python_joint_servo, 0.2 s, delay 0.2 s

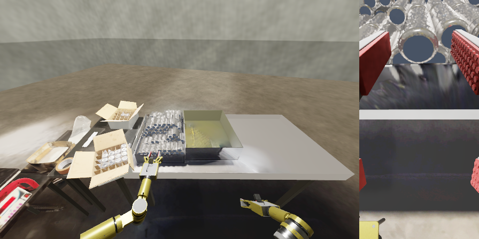R joints -122 75 -118 123 -21 -61 -143, 373 -419 -79, 54 0 -84, -1 -100 0, 83. L joints -88 -94 142 -72 94 52 -103, 610 173 73, 98 -1 -17, -1 -100 -1, 54. Torso joints 264. Base. Camera 57 0 760, 81 0 -58, 0 -100 0
right.servo_j([-2.129, 1.301, -2.055, 2.154, -0.374, -1.070, -2.498])
right.gripper.move(0.083)
left.servo_j([-1.531, -1.634, 2.486, -1.254, 1.649, 0.906, -1.798])
left.gripper.move(0.054)
torso.move(0.264)
base.move(0.000, 0.000, 0.000)

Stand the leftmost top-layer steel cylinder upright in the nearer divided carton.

left.servo_j([-1.531, -1.632, 2.484, -1.264, 1.645, 0.905, -1.790])
left.gripper.move(0.012)
